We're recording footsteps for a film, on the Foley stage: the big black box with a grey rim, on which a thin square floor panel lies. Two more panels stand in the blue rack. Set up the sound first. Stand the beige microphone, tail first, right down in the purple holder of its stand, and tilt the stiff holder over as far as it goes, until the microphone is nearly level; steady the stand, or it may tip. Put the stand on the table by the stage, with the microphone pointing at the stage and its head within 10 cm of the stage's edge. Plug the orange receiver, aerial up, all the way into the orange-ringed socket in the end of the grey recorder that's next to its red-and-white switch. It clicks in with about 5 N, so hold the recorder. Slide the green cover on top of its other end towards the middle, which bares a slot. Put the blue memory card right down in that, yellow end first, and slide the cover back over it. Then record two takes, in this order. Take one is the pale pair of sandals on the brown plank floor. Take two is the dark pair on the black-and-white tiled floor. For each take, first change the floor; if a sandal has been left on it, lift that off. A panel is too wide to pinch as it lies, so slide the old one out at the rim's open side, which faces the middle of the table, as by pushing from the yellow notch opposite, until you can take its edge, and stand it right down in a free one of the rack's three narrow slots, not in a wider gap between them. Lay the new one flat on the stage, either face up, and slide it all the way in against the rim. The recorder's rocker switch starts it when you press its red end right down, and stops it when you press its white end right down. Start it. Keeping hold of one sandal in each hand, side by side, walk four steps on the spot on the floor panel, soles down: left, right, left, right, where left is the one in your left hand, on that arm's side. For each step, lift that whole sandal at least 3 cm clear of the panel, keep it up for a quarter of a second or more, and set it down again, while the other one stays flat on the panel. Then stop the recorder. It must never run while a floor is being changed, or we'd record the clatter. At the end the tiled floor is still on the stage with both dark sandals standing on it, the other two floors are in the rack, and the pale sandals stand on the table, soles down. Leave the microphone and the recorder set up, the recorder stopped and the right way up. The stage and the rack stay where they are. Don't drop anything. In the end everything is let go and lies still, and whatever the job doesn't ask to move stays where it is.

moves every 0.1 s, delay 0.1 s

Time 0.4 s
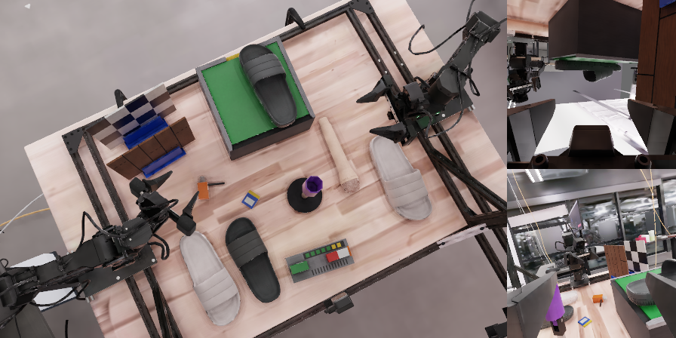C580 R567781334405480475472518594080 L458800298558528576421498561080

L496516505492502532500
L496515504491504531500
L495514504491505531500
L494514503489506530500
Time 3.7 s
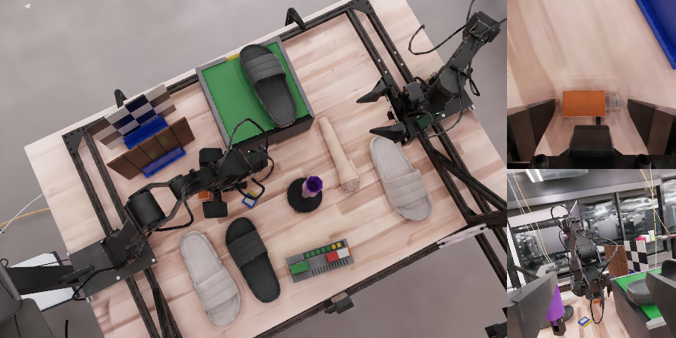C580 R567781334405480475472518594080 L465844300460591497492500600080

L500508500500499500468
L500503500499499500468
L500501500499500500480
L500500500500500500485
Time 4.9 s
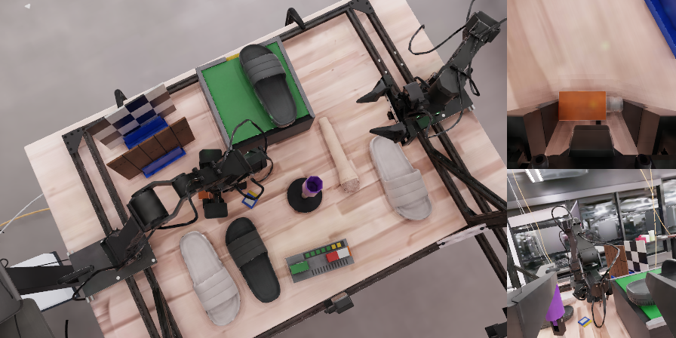C580 R567781334405480475472518594080 L465846300460591496491500600064

L510479502509494491490
L518486504517488483490
L527493506521485476490
L531497508521485473490
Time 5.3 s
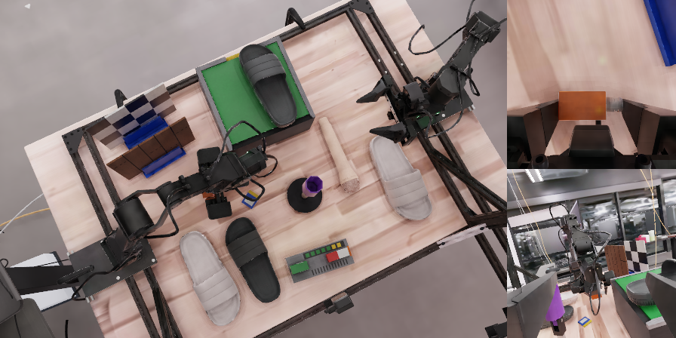C580 R567781334405480475472518594080 L470839301474596506480488597064

L534499508519486471490
L535498509518488470490
L534498509516489469490
L535499508516489468490
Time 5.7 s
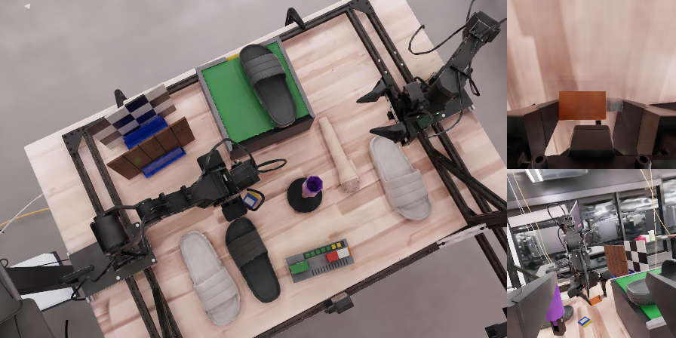C580 R567781334405480475472518594080 L483838304510595530455477586064

L536498508514491467490
L536498508514493467490
L536498509514496467490
L536500508514498467490
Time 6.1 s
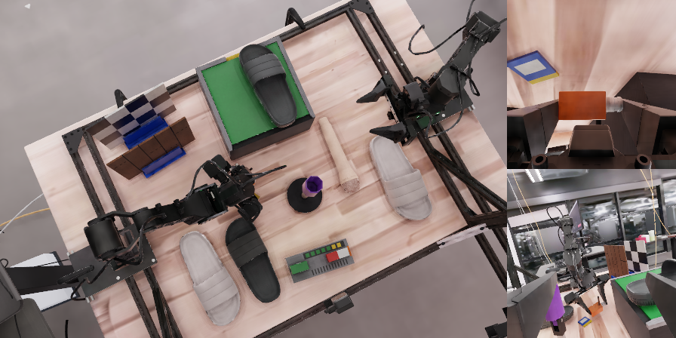C580 R567781334405480475472518594080 L497838307544574551437486576064

L531502507512500471490
L525503505511502476490
L515508503507502486490
L506512502504501493490
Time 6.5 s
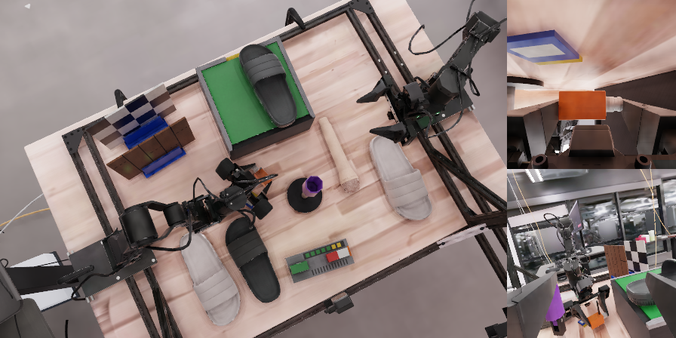C580 R567781334405480475472518594080 L508839310567544560434498575064

L502513500
L501513499
L500507500500500500517
L500503500500500500517
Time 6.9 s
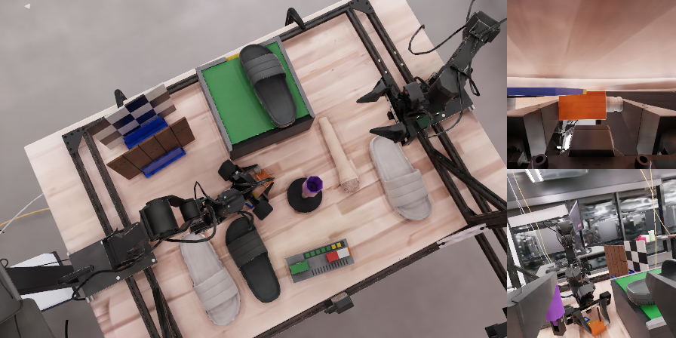C580 R567781334405480475472518594080 L509844310569540560434499575065

L500501500500500500513
hold
L494490494
L488480489
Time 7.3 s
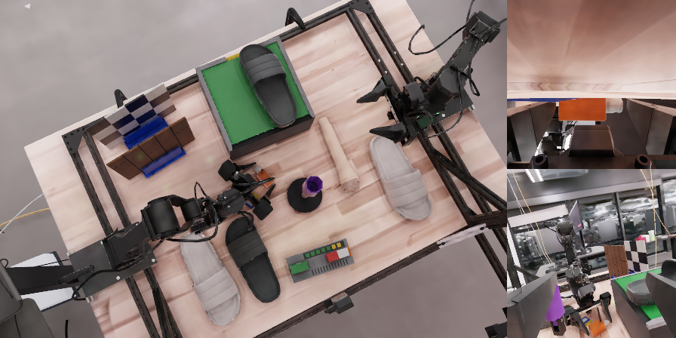C580 R567781334405480475472518594080 L509844310569540560434499575079

L487480488
L489483490
L493490495
L497497498
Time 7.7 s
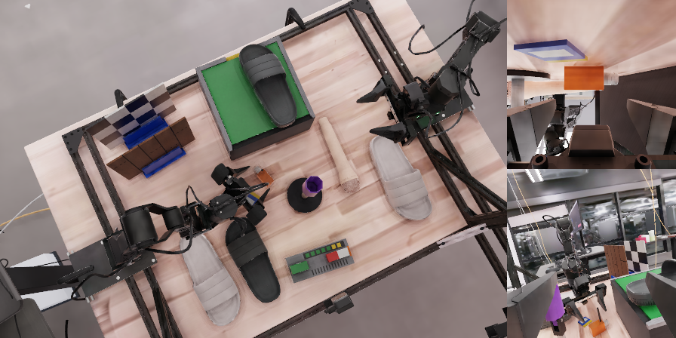C580 R567781334405480475472518594080 L505837306569540560435499576079

hold
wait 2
R491507497500500490500 L505496491492499496500
R482515495501501480500 L511490482486498491500
R473523492497503469491 L520483466481499488500
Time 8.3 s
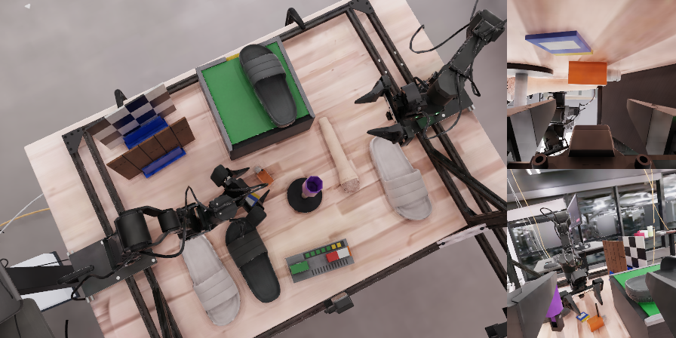C580 R564782333404488476474519594080 L505835303570541559434506575079

R468528491495504462491 L525480455478501489500
R466528489491507460488 L528481448484506496500
R467527488489508460493 L528483447490509501500
R468526487487511462491 L528488444497514506500
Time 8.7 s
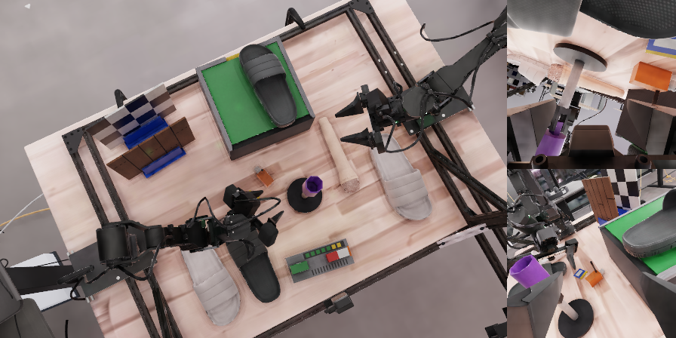C580 R551793329409536480494536593068 L515829285576547545438530572079

R468527486486513462494 L527492443500516509500
R468527484486516463490 L525498442504517512500
R468525484487517464493 L524502442506517514500
R467527481488519464490 L520507449509517515500
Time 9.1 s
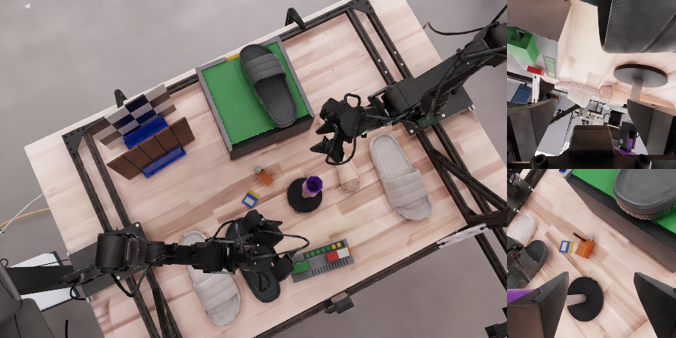C580 R537805323437576485534545583057 L526826262577556529452522585079

R465529479490521464493 L517510456511516514500
R464535474498517468494 L511509470510512511500
R464539471504513472500 L508507479508509508500
R468538472512504482500 L504504491505504504500
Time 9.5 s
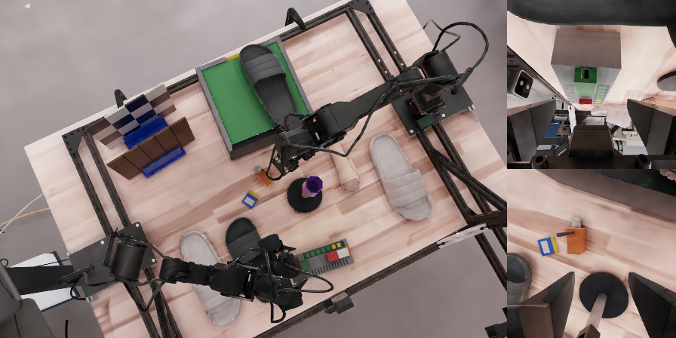C580 R523818314475596490571526565048 L532829247571566522468503595079

R473536476516499489500 L501502497
R481526482515497496500
R487519489512498499500
R494509496507499500500
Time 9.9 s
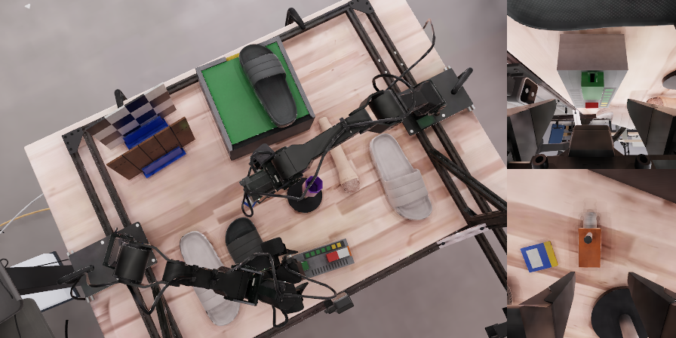C580 R513831305489599508573502568047 L533830245570567522471499596079

R498503499
hold
hold
hold
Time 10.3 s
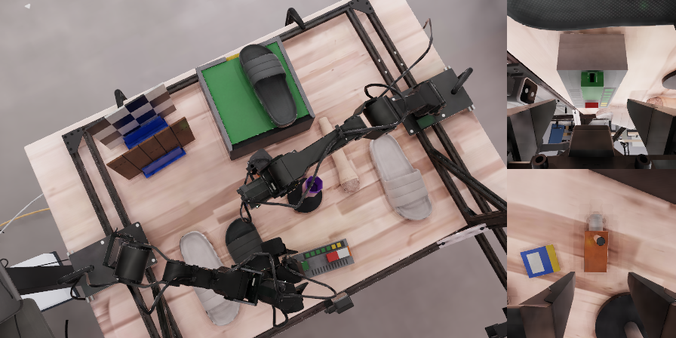C580 R512833304489599512573500569047 L533830245570567522471499596079

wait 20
R498510500
R495518500499501500500
R495524502
R495523502499501501500
R496518502
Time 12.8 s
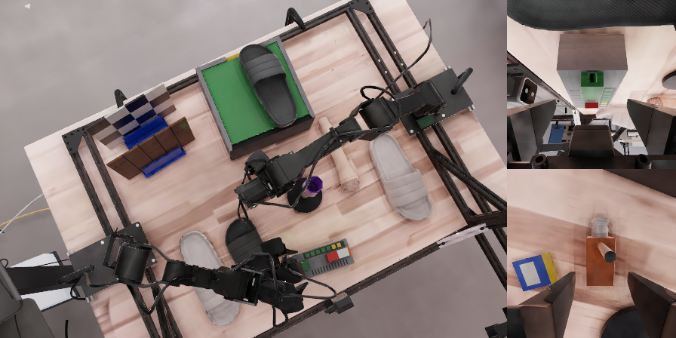C580 R510840305489599512573500568047 L533830245570567522471499596079

R498514501
R499507501500500500460
R500502501500500499460
R501501500499500499466
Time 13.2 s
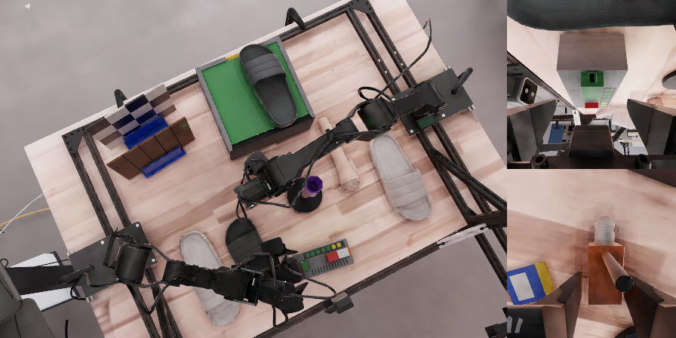C580 R510844305488599512574501568034 L533830245570567522471499596079

R500500500500500500475
R500501500500500500475
R500500500500500500475
hold
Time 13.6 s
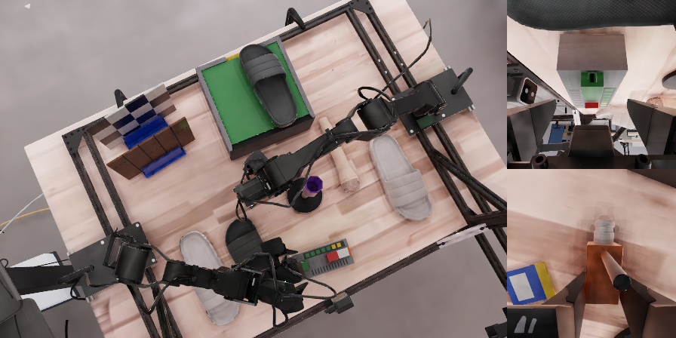C580 R510844306488599511574501567026 L533830245570567522471499596079

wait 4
R500487500500499500490 L501498500
R500473499499498500490 L502496499499500499500
R497462492497486502490 L501497500
R494459485496475504490
R493461481496468506490
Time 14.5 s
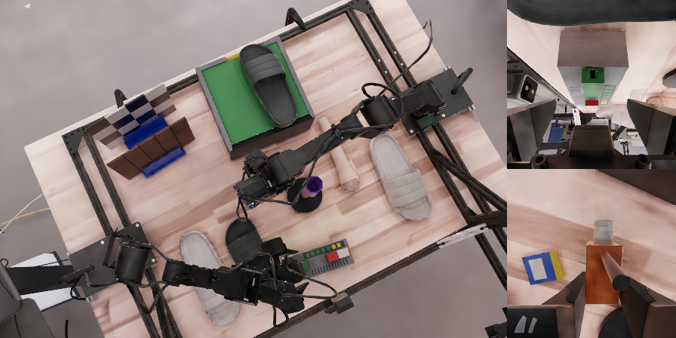C580 R509834304486599508565503576026 L533829245571567522470500595079

R495463480497467506490
R497464479498467508490
R498465478499467509490
R501466476501468510490
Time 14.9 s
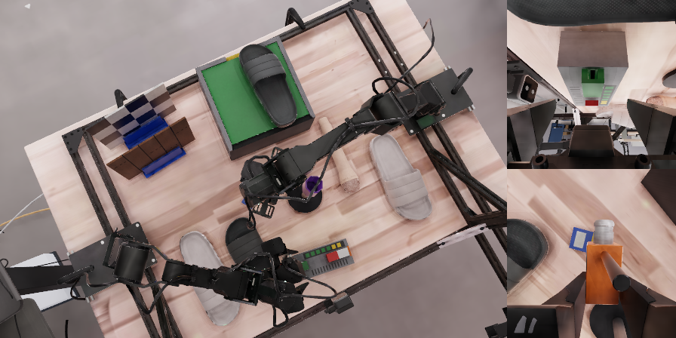C580 R507820296477597495524511596026 L533829245571567522470500596079

R503466476502468511490
R508468475505469511490
R512469474507469512490
R522474473510470511490
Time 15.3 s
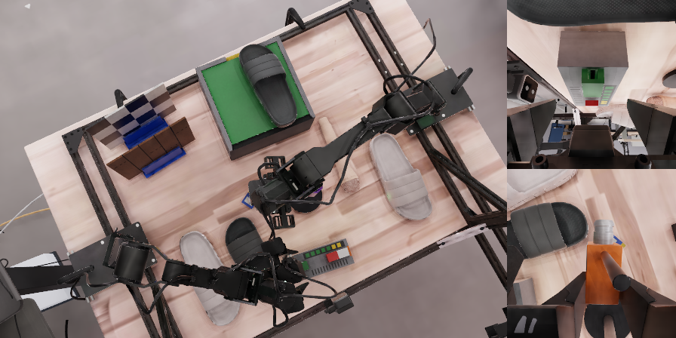C580 R509807285467594486479507597026 L533829245571567522470500596079

R529476472512471511490
R541486472513477508490
R551495472512482506490
R556508477509491501490
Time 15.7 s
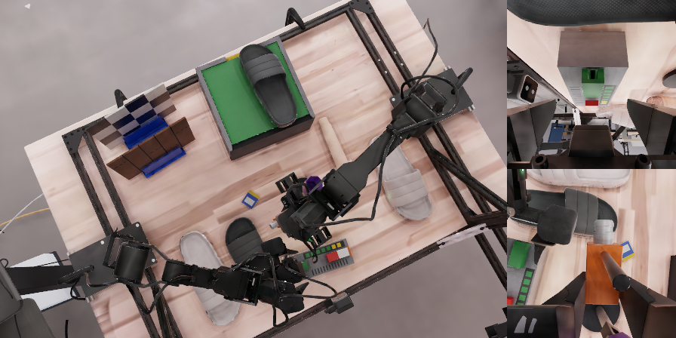C580 R523799274460591488445487582026 L533829245571567522470500596079

R557514482506497498490
R556521486503504495490
R555525488501506494490
R554530489498508493490
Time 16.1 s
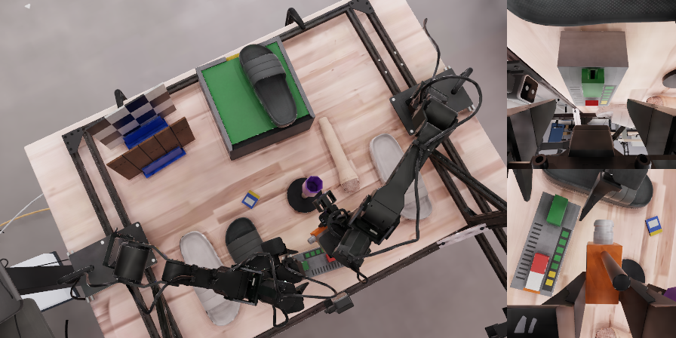C580 R546806266464593494442483579026 L533829245571567522470500596079

R552533490497510492490
R550536491496511491490
R549538492496512491490
R545540493495512491490
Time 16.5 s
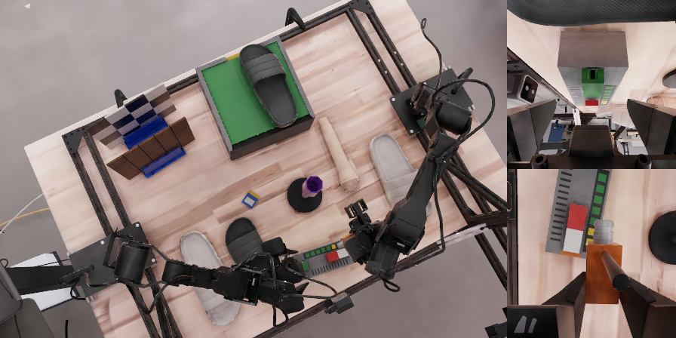C580 R566820263474597495452491587026 L533829245571567522470500596079

R540540493495513491490
R525536493497509493490
R512530494498507495490
R500523496499503498490
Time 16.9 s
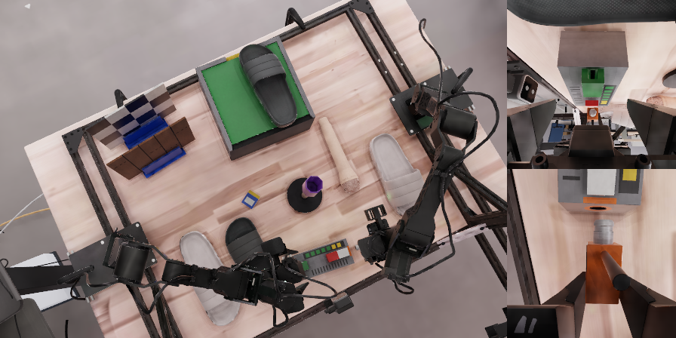C580 R580835261484599494465500594026 L533829245571567522470500596079

R494520496
R494510497
R498503499
hold
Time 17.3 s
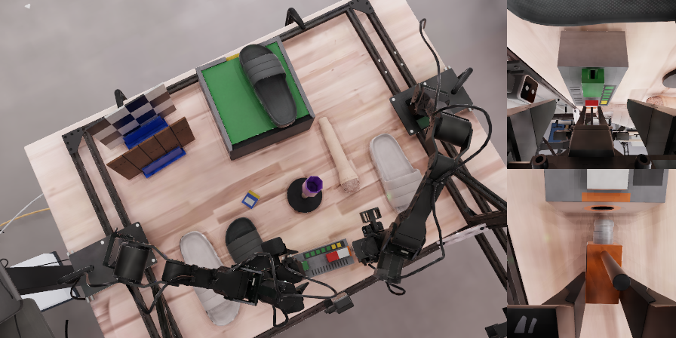C580 R578842260485599494467501594026 L533829245571567522470500596079

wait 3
L507506502497500510500
L513512504494501520500
L516517505493501522500
L515521505494500519500
